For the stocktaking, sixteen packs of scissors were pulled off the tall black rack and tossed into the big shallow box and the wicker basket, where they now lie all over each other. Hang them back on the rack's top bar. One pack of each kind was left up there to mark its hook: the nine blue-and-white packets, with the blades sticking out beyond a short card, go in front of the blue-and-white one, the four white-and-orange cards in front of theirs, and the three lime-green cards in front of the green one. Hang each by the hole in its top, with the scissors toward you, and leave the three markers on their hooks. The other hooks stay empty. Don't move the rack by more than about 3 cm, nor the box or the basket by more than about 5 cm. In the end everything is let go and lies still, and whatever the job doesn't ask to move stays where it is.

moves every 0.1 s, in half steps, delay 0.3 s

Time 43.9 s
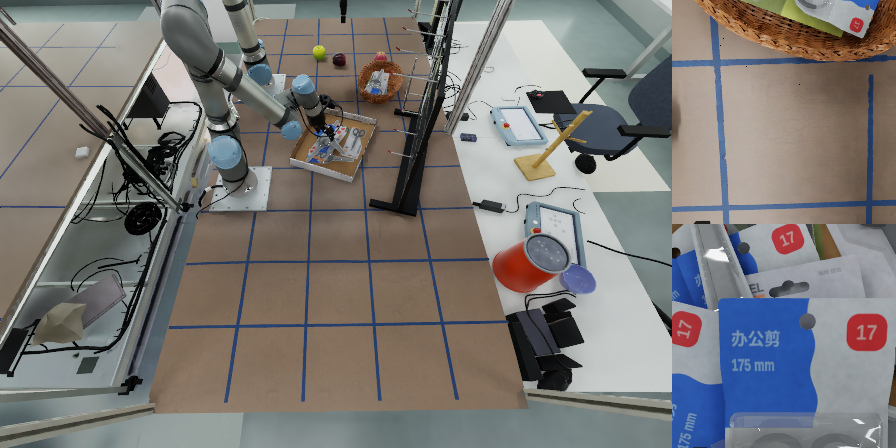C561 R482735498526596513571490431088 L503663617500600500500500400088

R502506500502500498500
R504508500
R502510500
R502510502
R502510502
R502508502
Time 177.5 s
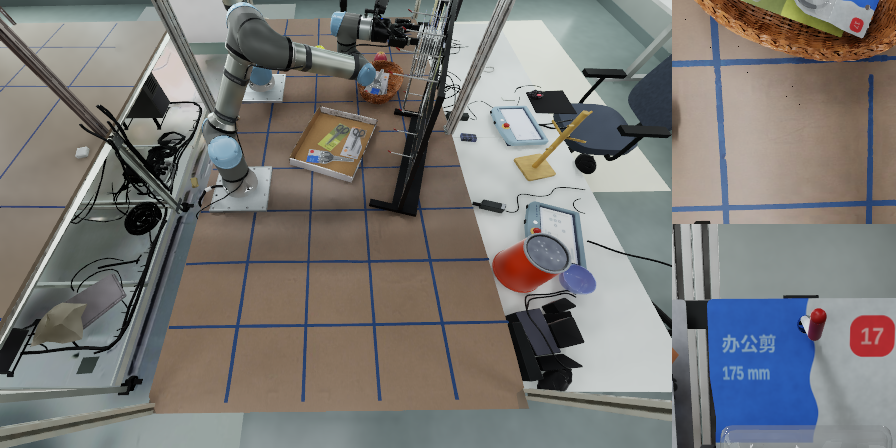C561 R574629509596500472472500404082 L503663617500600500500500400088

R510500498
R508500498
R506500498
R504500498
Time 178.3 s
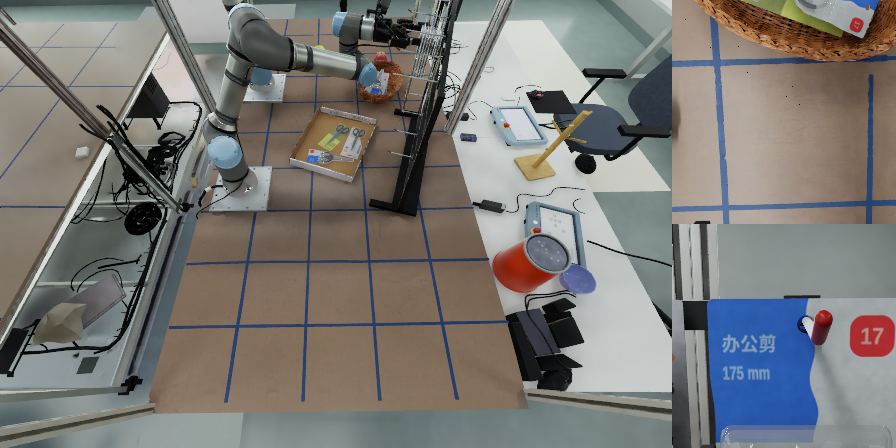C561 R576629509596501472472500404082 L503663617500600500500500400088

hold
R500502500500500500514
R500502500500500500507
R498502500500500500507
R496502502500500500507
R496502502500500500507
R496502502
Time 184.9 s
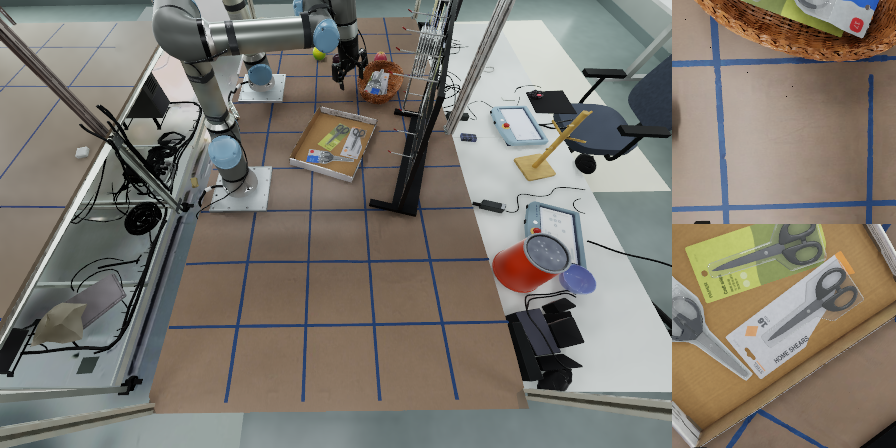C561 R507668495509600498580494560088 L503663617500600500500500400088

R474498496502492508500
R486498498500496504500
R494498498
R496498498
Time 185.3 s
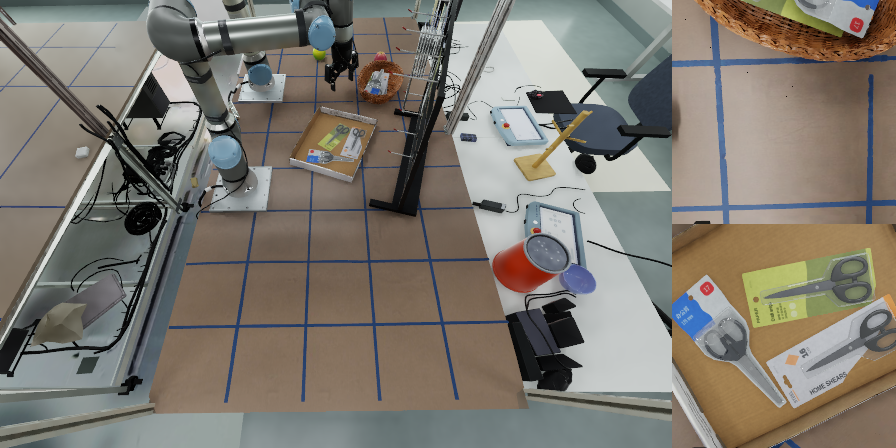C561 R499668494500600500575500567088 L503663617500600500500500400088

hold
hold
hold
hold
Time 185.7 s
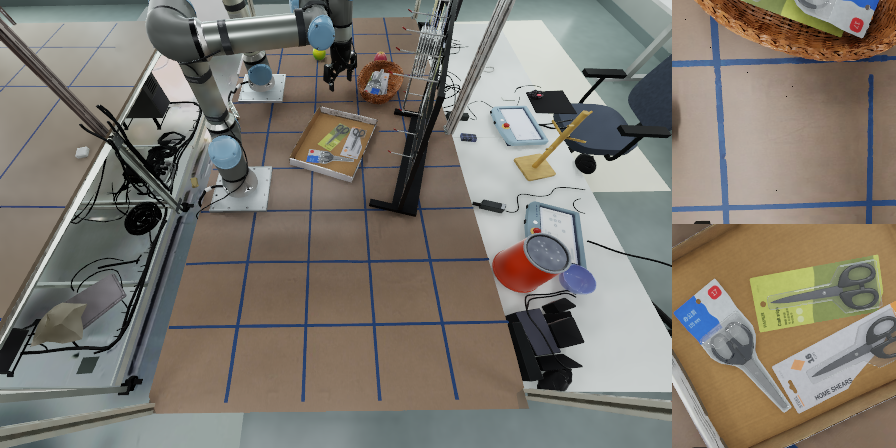C561 R498667493500600500574501567088 L503663617500600500500500400088

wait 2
R504508500500498500500
R508532498500492500500
R512568496500486500500
R516612492500476498500
R516656486500468498500
R508694478498460498500
R493724470498452498500
R475742464498448498500
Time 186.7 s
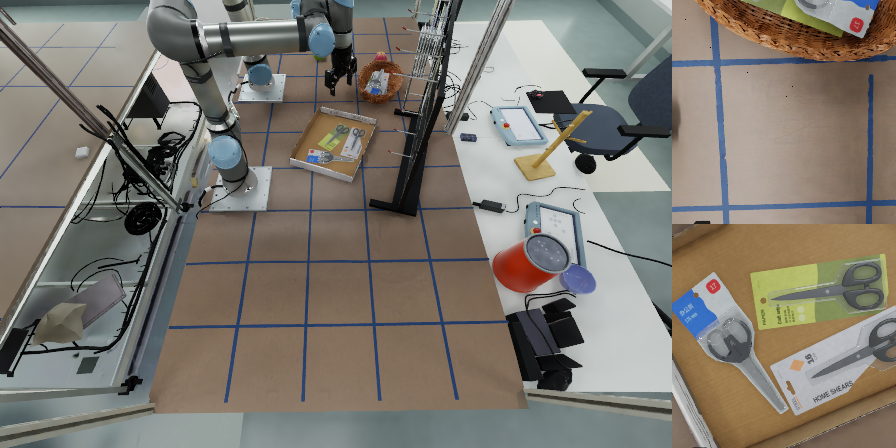C561 R500676493500600500569500572088 L503663617500600500500500400088

R453750457498444498500
R433746453496442498500
R413734450496442498500
R399712450496444498500
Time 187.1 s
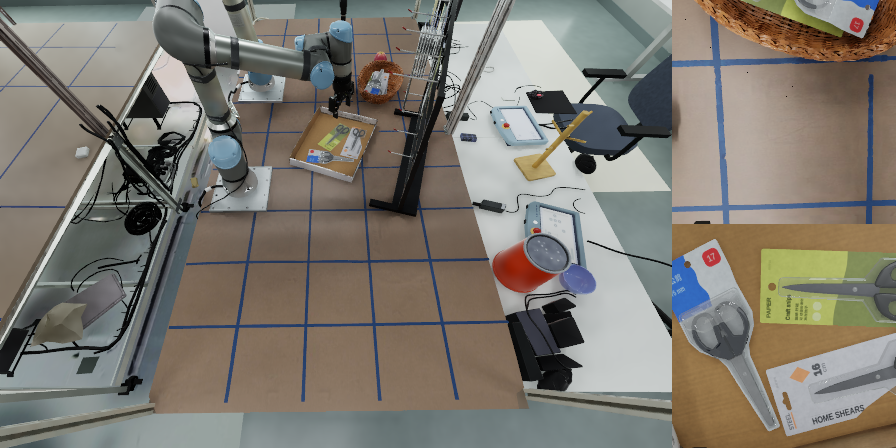C561 R499703489501600499554500584088 L503663617500600500500500400088

R391686452496448498500
R393654458496456500500
R405620464496464500500
R428586473498474500500
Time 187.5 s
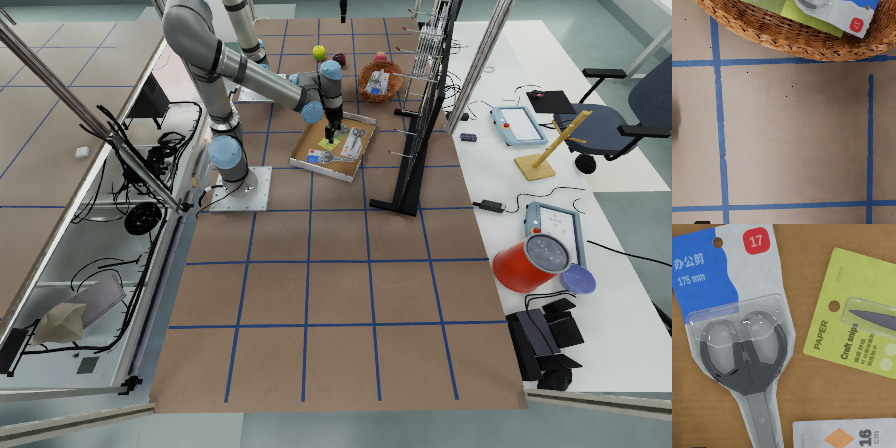C561 R489731483502600498532501595088 L503663617500600500500500400088

R452554483498482500500
R472530490500490500500
R486516494
R494508498
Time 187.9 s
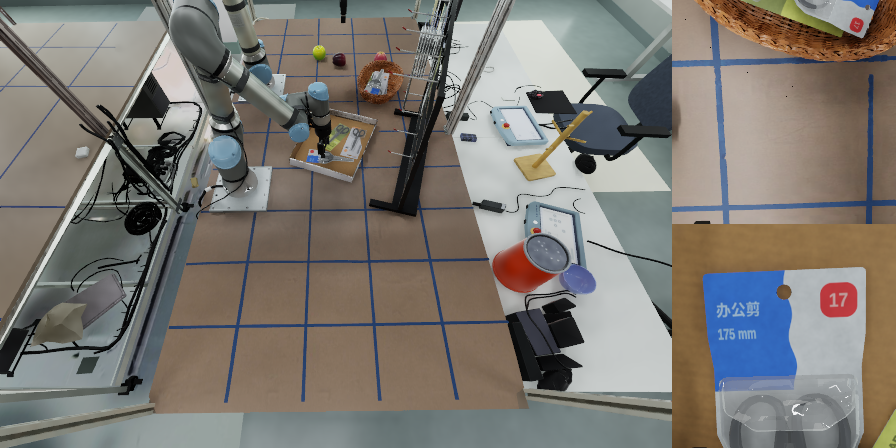C561 R479744479503600497518503598088 L503663617500600500500500400088

R498504500
hold
hold
hold
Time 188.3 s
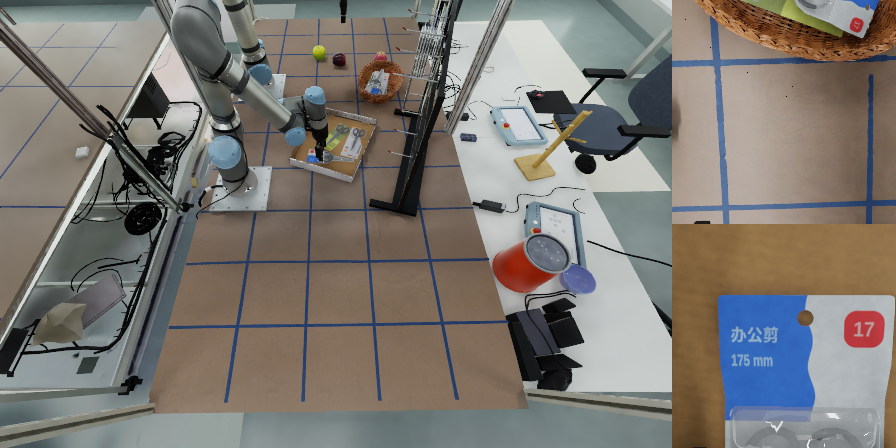C561 R477746478503600497516503599088 L503663617500600500500500400088

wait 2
R500502500
R500504500500500502500
R500506500
R500506500502500504500
R500506498
R500506498502500506500
R500508498502502506500
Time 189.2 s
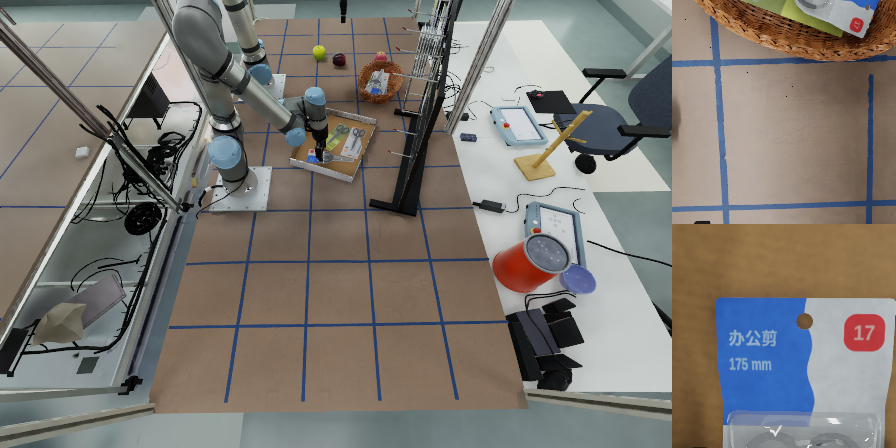C561 R477747478502600497516502599088 L503663617500600500500500400088

R500508500502502506500
R500508500502502506500
R500506500
R500506500
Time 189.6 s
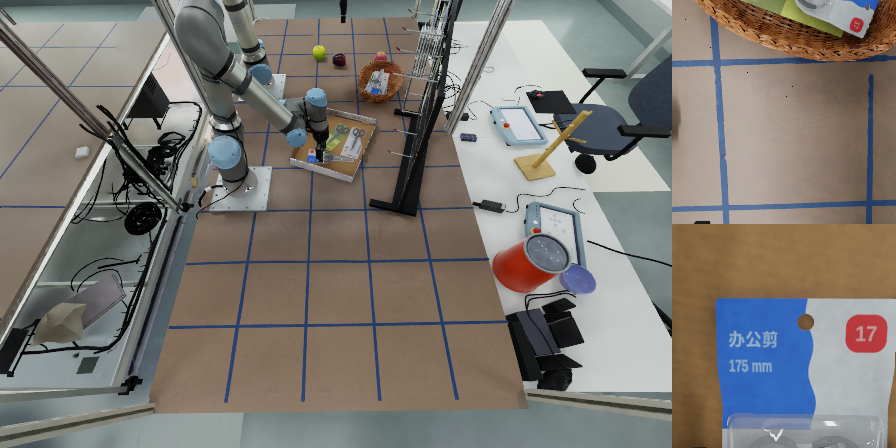C561 R477748478500600498516502599088 L503663617500600500500500400088

R500506500
R500508500
R500508500
R502508500
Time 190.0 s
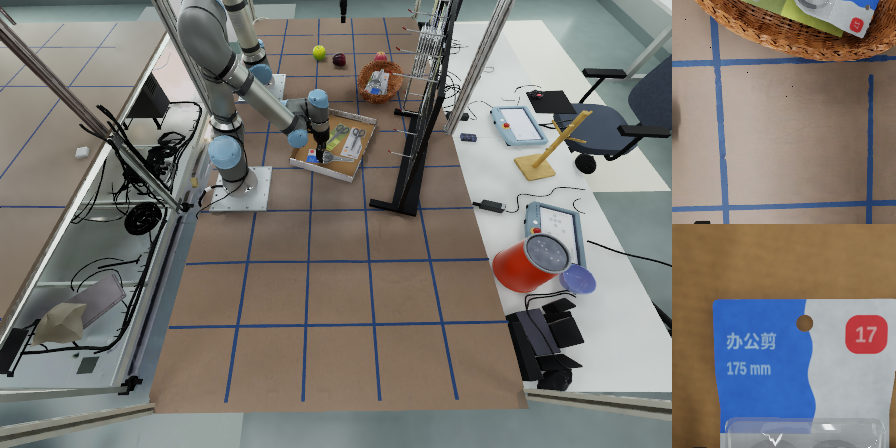C561 R476749478498600499517501599088 L503663617500600500500500400088

R500508498
R500508498
R498508498
R498508500
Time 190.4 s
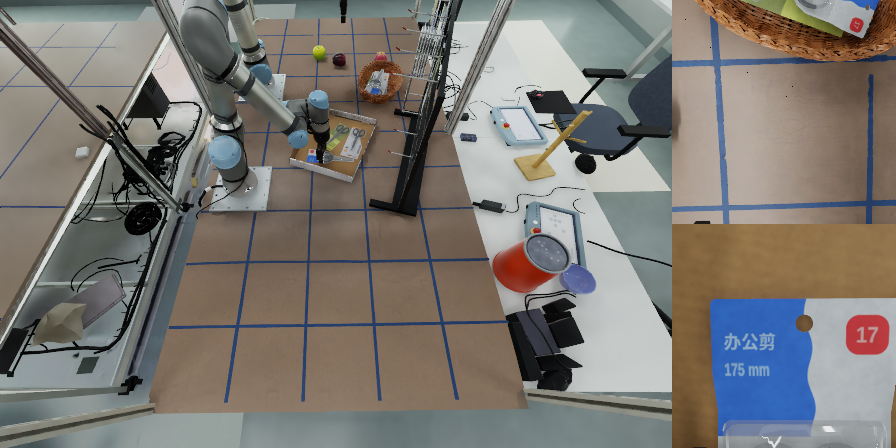C561 R477750478498600499517501599088 L503663617500600500500500400088

R498508500
R500508500
R500506500
R500502500
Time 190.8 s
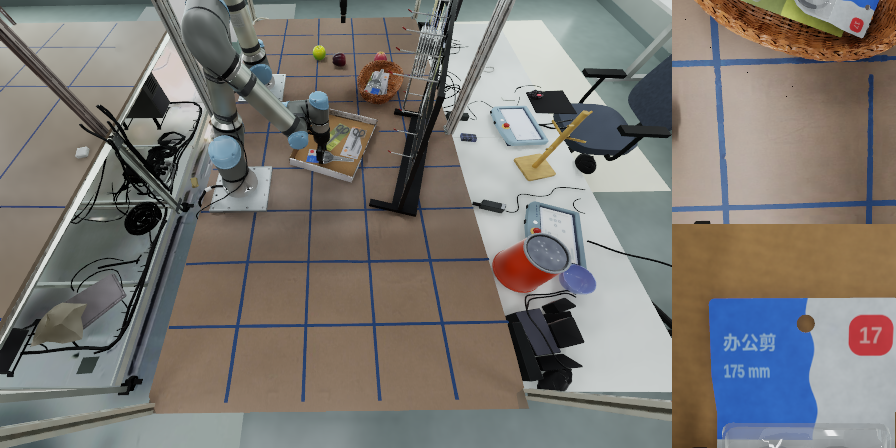C561 R477751478498600499517501599088 L503663617500600500500500400088

hold
hold
hold
hold
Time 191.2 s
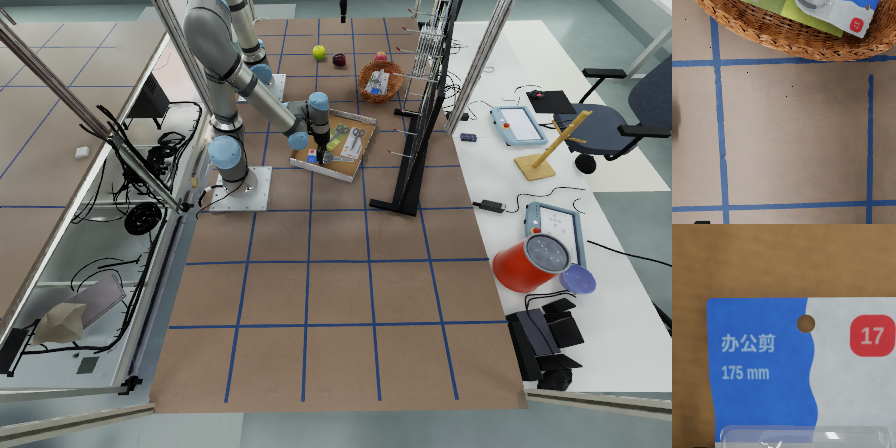C561 R477751478498600499517501599088 L503663617500600500500500400088

hold
R498498500500500500460
R500498500500500500460
R500498500500500500460
hold
R500490498500500500460
R500480500500500500460
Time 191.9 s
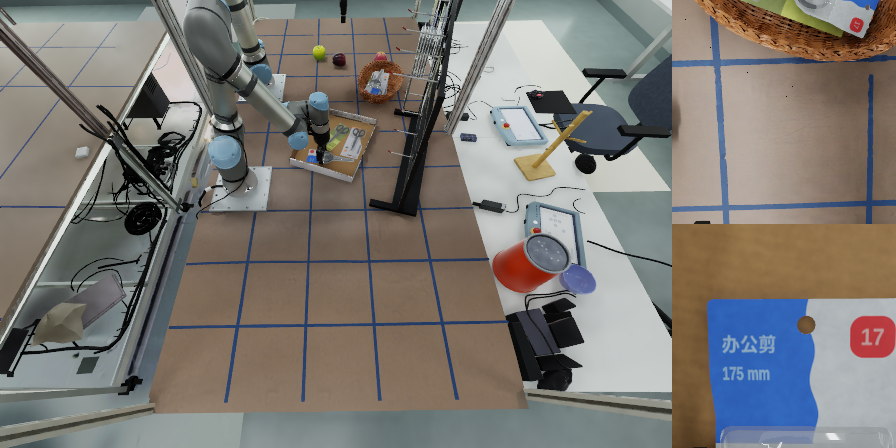C561 R477751478498600499517501599082 L503663617500600500500500400088

R502460500500500500460
R502442500
R502430500
R502422500
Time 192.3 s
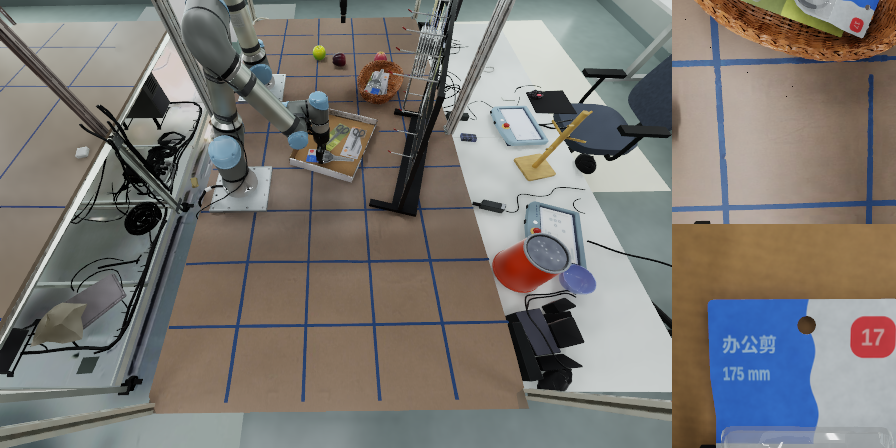C561 R476750478498600499517501599082 L503663617500600500500500400088

R502418500
R502414500
R502414500
R502414500
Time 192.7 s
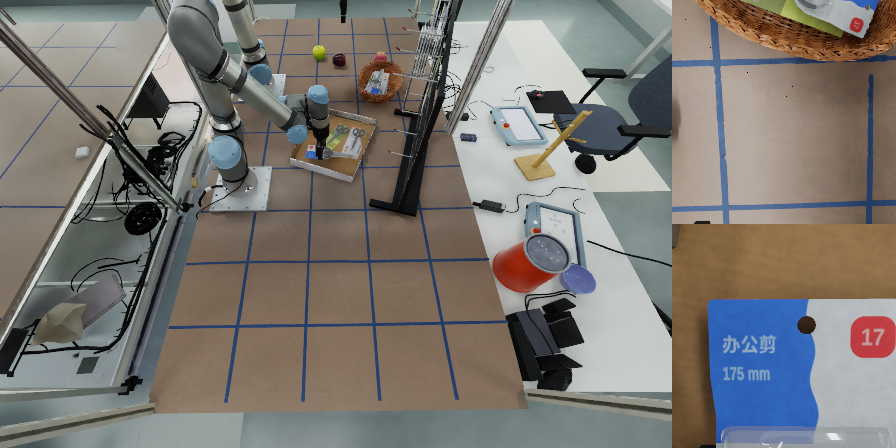C561 R476741478498600499517501599082 L503663617500600500500500400088

R502414500
R502414500
R502434500
R502454500
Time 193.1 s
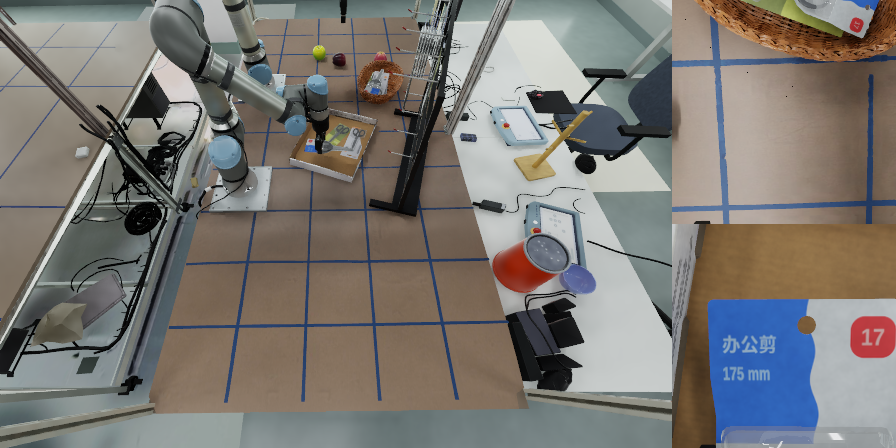C561 R476731478498600499517501599082 L503663617500600500500500400088

R502472500
R502486500
R502494500
hold
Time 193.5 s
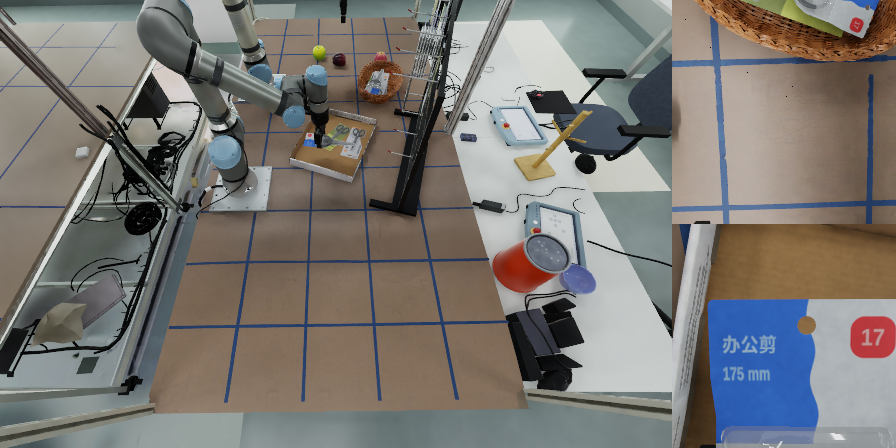C561 R476724478498600499517501599082 L503663617500600500500500400088

hold
R500504500
R500506500
R500506500
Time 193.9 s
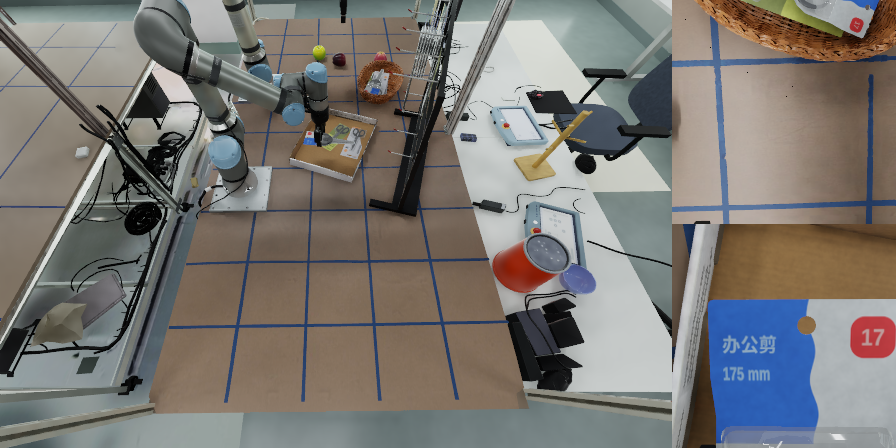C561 R476722478498600499517501599082 L503663617500600500500500400088

R498506500
R498504500
hold
hold
hold
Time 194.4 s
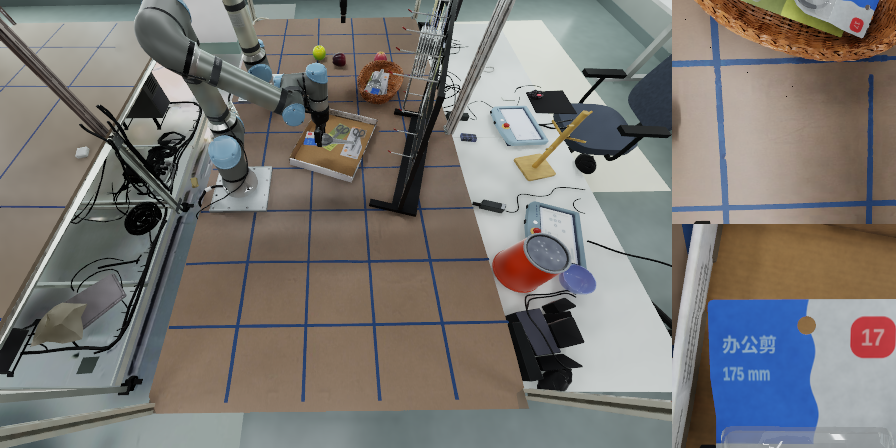C561 R477723478498600499517501599082 L503663617500600500500500400088

hold
R502498500
R508496500500502498490
R518492502500508494490
R532486503498512490490
R548482503496520484490
R562476505496524480490
R574470507496530476490
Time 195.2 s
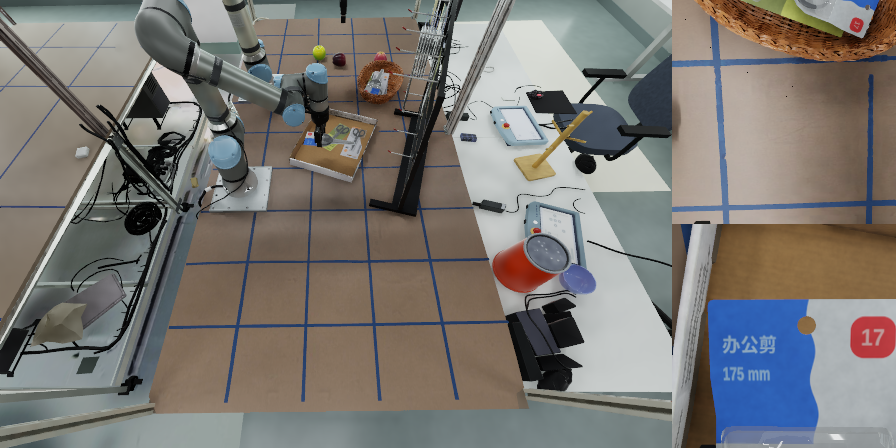C561 R477723478499600499519501598082 L503663617500600500500500400088

R586464510498536472490
R598456512497542468490
R608450516499548462490
R616442518501552458490
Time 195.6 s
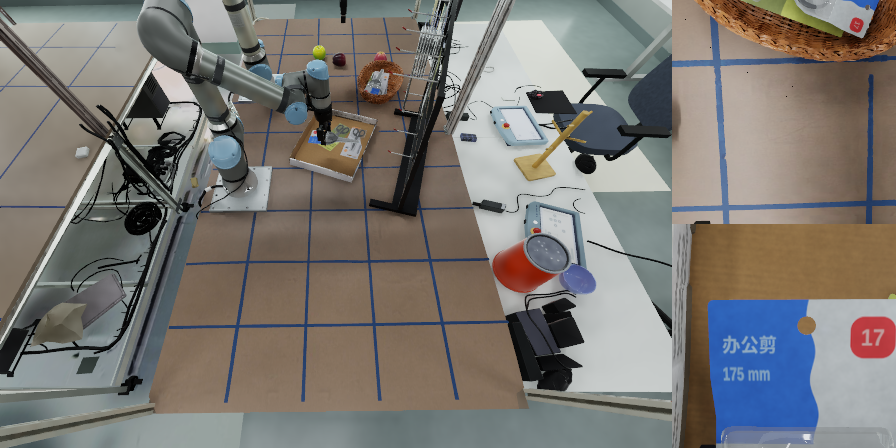C561 R485720479507600497529501596082 L503663617500600500500500400088

R624434522505558454490
R628426526509562450490
R633416532515564448490
R635408536519568444490
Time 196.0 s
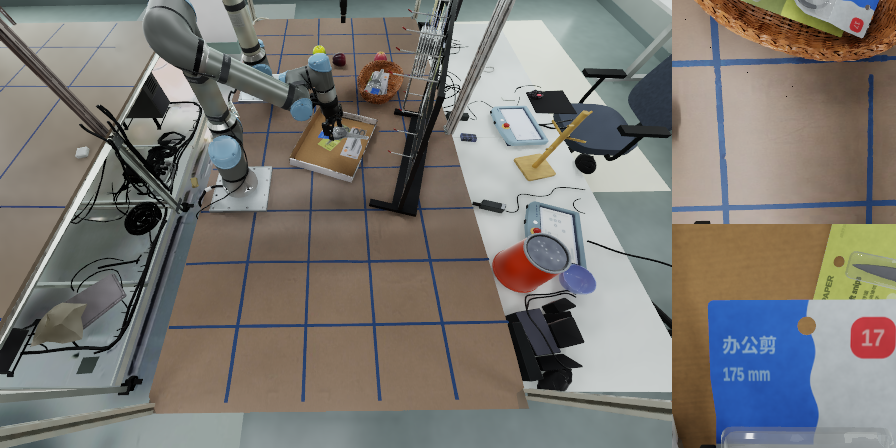C561 R498714481521597493548495588082 L503663617500600500500500400088

R635400540525570442490
R633392542531572439490
R631386546537572437490
R625380550543572435490
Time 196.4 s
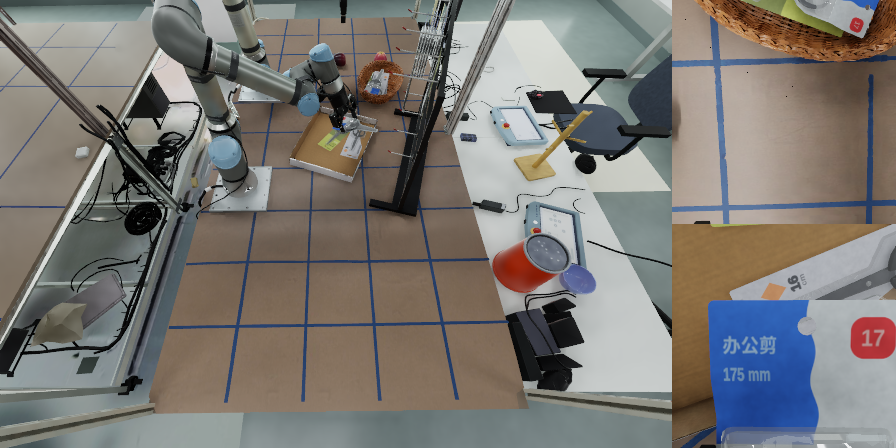C561 R513704484540591490567478571082 L503663617500600500500500400088

R619374552549572433490
R613370554557570433490
R603366556563570431490
R595364558569568431490
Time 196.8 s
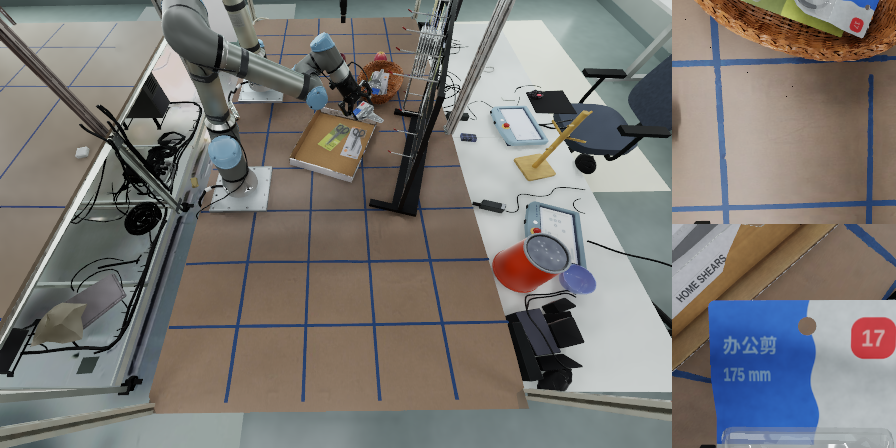C561 R529691490559580488575450544082 L503663617500600500500500400088

R585362559575564431490
R575362557579560433490
R563364557583556433490
R553368555585552434490
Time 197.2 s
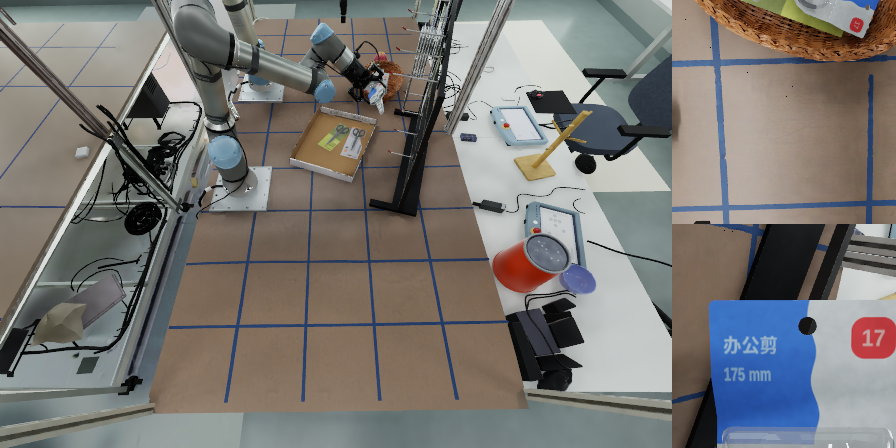C561 R542675497576563487564424506082 L503663617500600500500500400088

R543372553589550436490
R533378551591544438490
R525382548591540440490
R517390544591536440490
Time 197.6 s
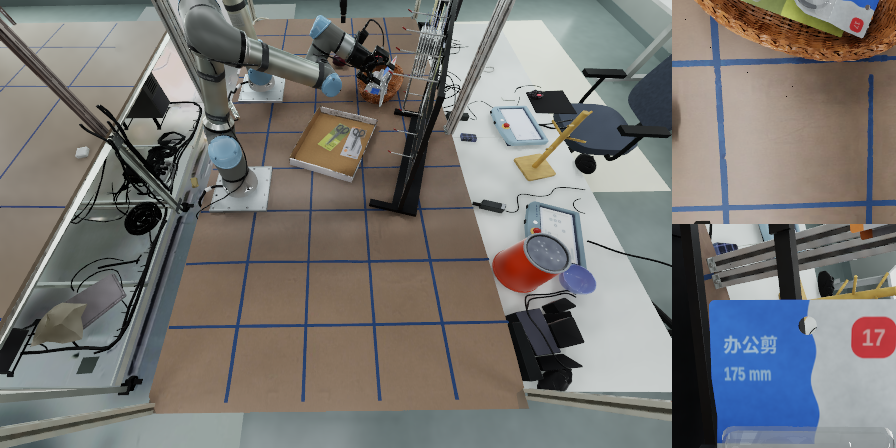C561 R549659503588545486538414466082 L503663617500600500500500400088

R509396540589532444490
R503404538587528446490
R497414534585524448490
R493422532581520453490
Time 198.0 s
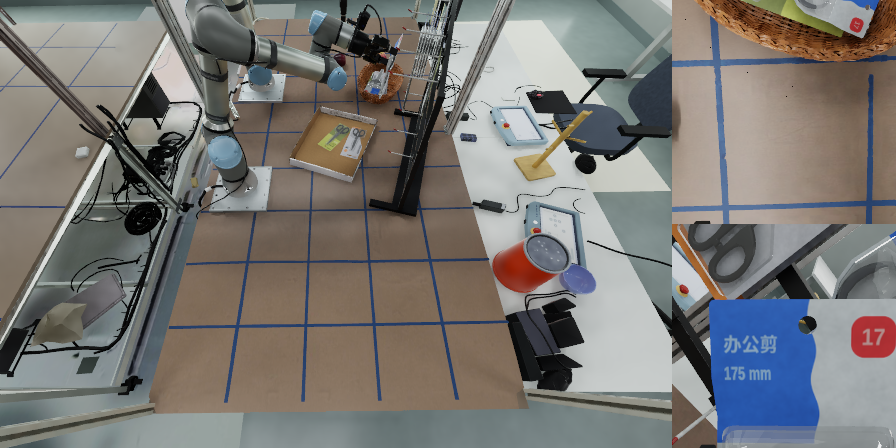C561 R552645509595527484509428431082 L503663617500600500500500400088

R490430528577518455490
R488438524571514459490
R486446520565512463490
R486454518559508467490
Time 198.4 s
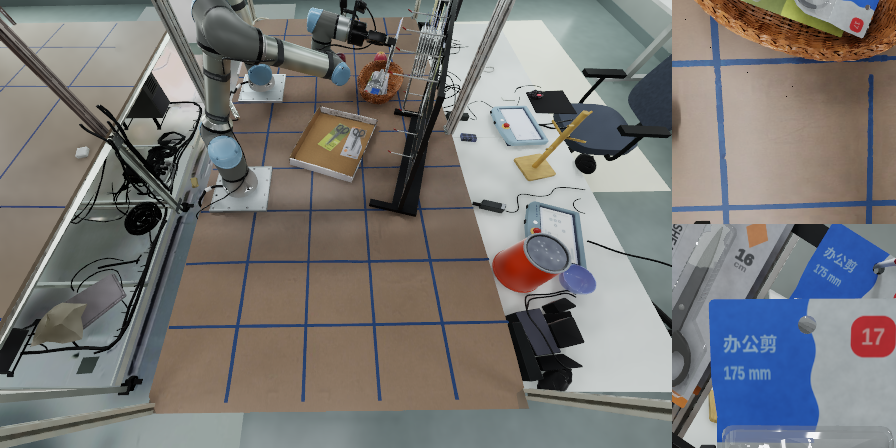C561 R552635513597513481488456411082 L503663617500600500500500400088

R486462514552506473490
R488470512544506477490
R490478510534504481490
R492484506524504488490
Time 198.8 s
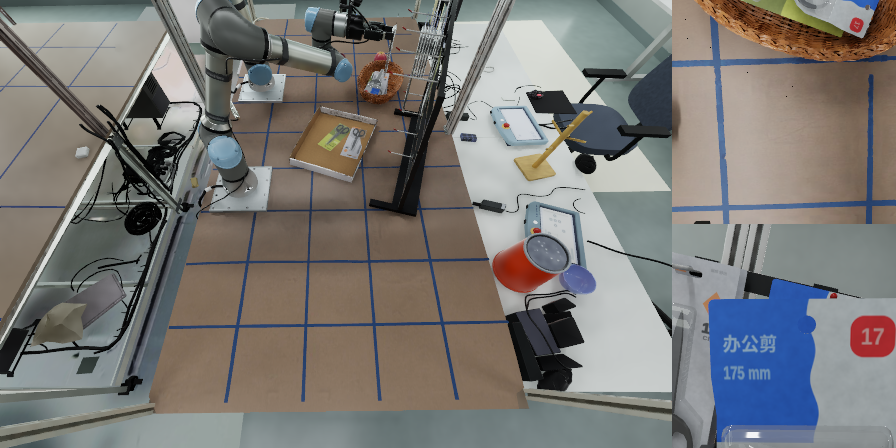C561 R551628515598504478479484404082 L503663617500600500500500400088

R496490504516502492490
R498494502510500494490
R498496502
hold
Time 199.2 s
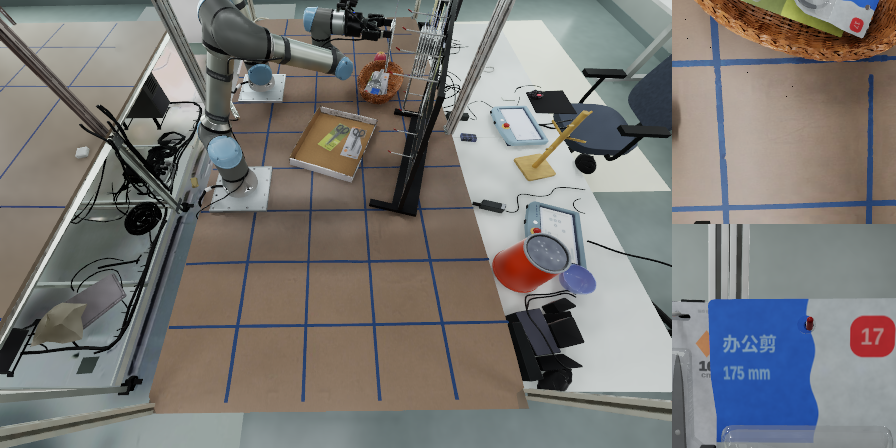C561 R550626516597500477477498403082 L503663617500600500500500400088

hold
hold
hold
hold
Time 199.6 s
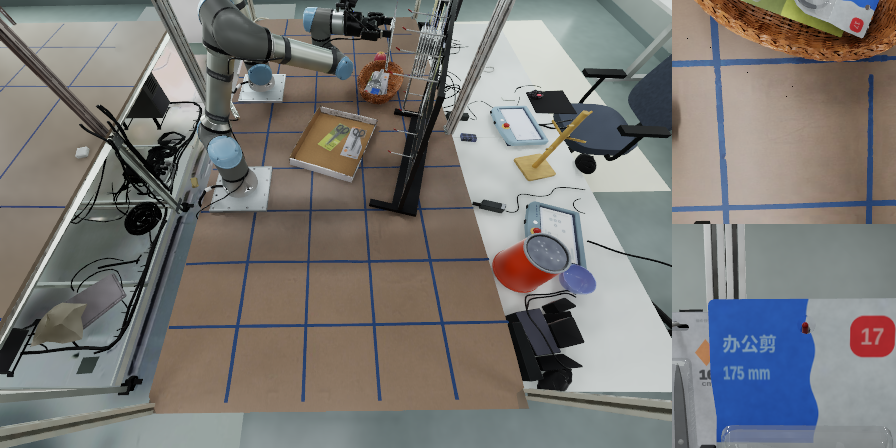C561 R549625516597499477477501403082 L503663617500600500500500400088

R512504498
R522508494
R532512491
R540508487
R544506485
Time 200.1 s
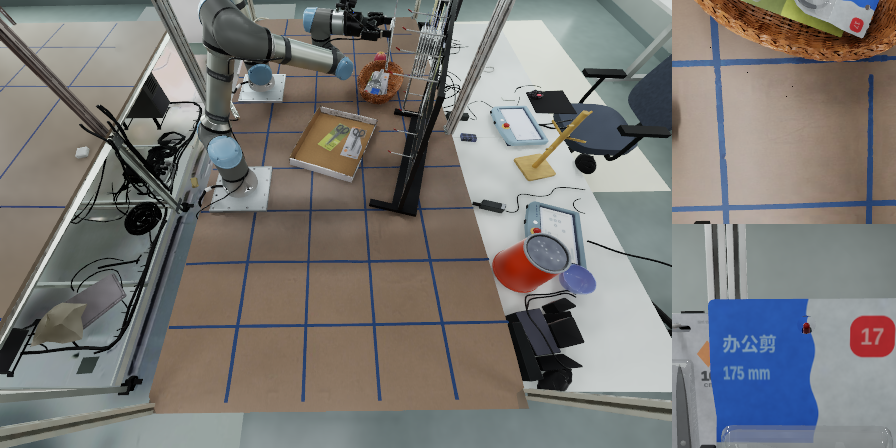C561 R550625517597499478478501403082 L503663617500600500500500400088

R536504487
R536502487
R534500487
R532500487
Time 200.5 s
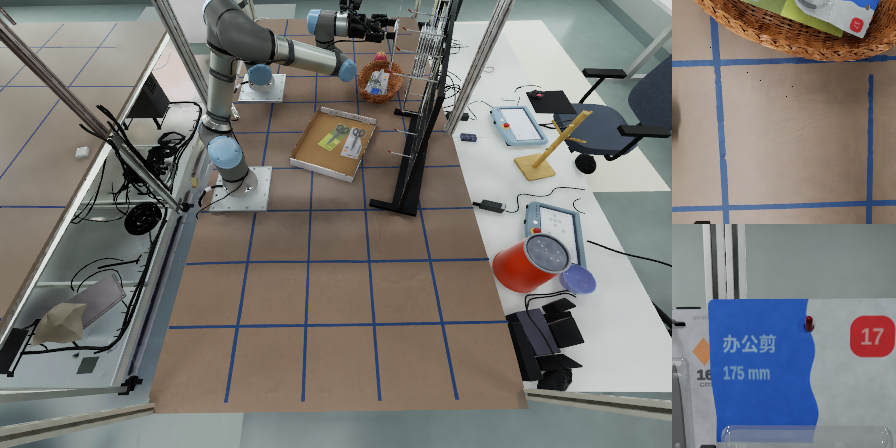C561 R554626516597499478478501403082 L503663617500600500500500400088

R530500487
R528504490
R526506490
R526510492
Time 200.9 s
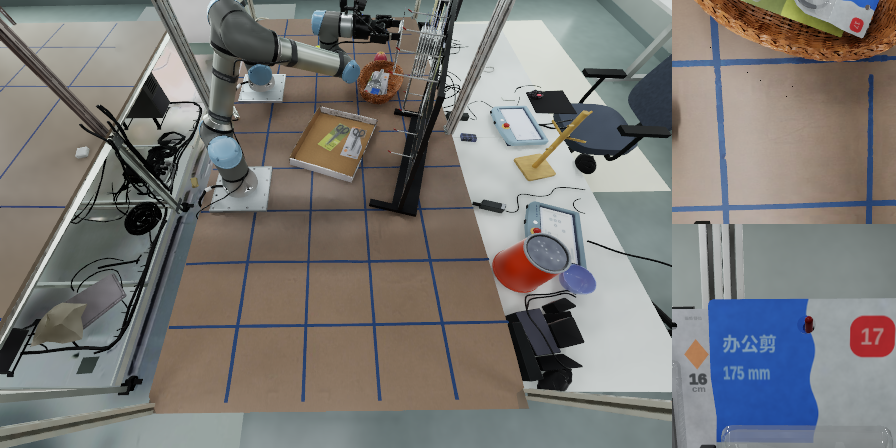C561 R558627514597499478478501403082 L503663617500600500500500400088

R524510492
R524508492
R524504490
R528502490500504500490
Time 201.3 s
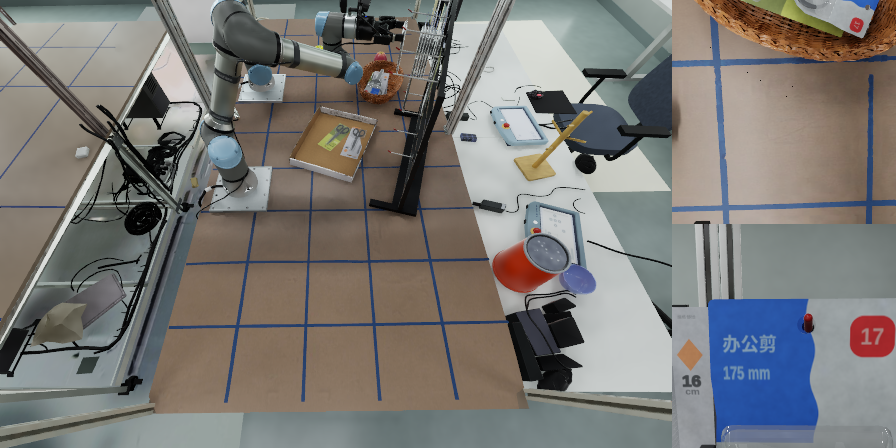C561 R561627514597499478478501403082 L503663617500600500500500400088

R528500488
R530500489
R528500488500506502490
R526502490
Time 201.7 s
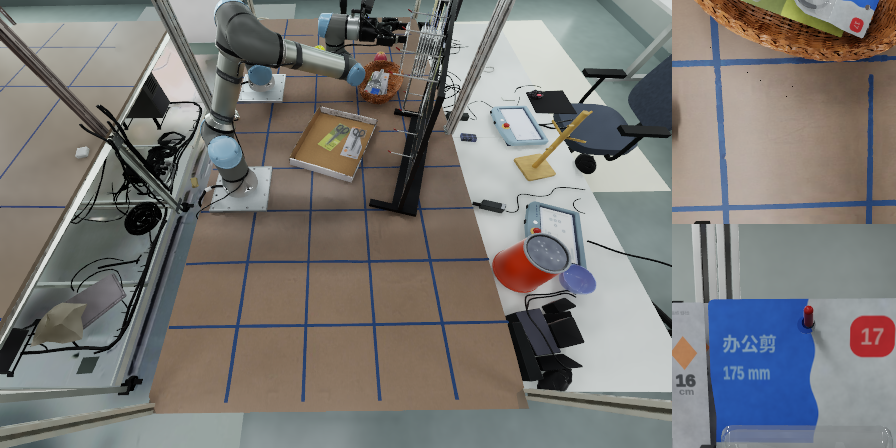C561 R564628513597499477477501403082 L503663617500600500500500400088

R524502490
R520502490500504500490
R518500492
R516500492
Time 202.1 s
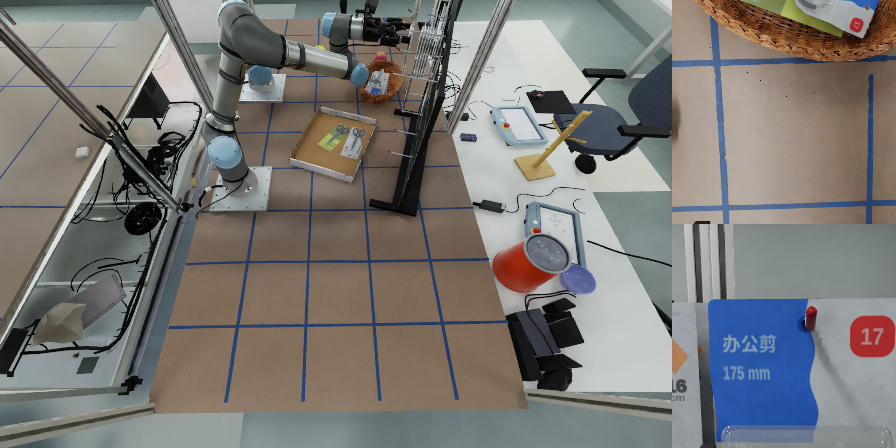C561 R567628512597499475475501403082 L503663617500600500500500400088

R516500492
R514500492
R514500492
R514500494
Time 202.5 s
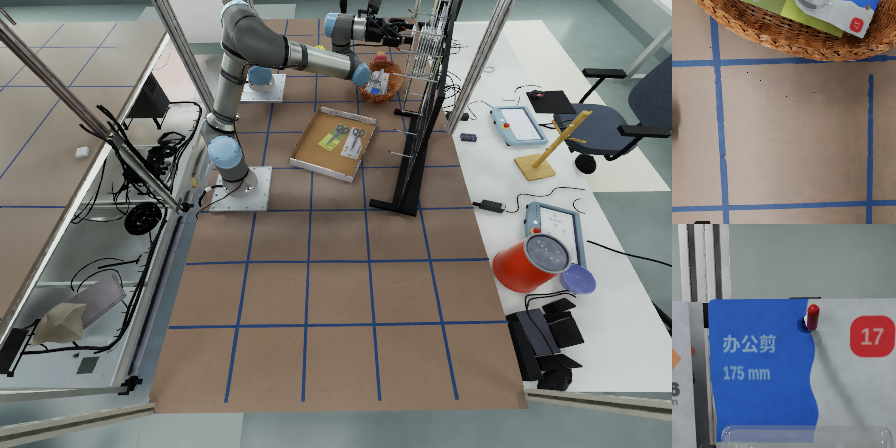C561 R569628511597499475475501403082 L503663617500600500500500400088

R512500494
R512500496
R510500496
R510500496
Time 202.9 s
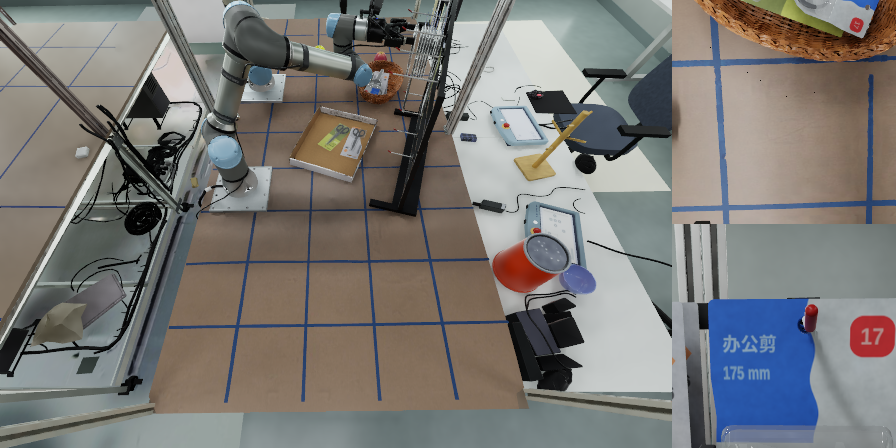C561 R570628511597499474474501403082 L503663617500600500500500400088

R510500494
R510500494
R510500494
R510500494498502502490
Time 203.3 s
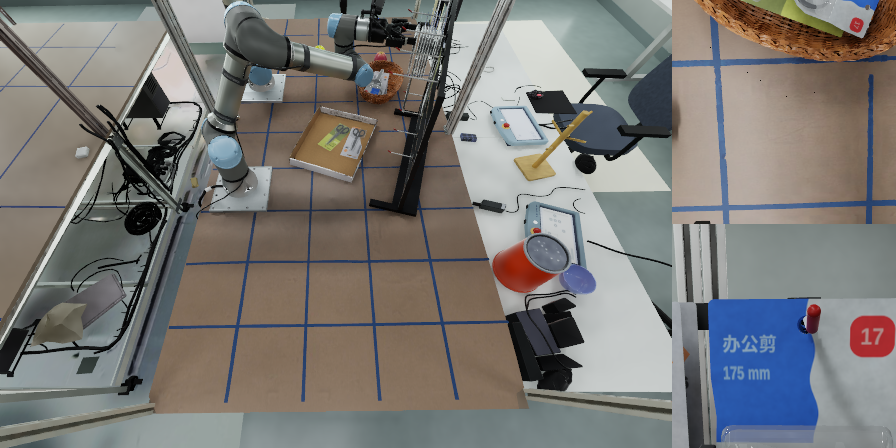C561 R571628510597499474474501403082 L503663617500600500500500400088

R510500496
R510500496
R508500496
R506500496
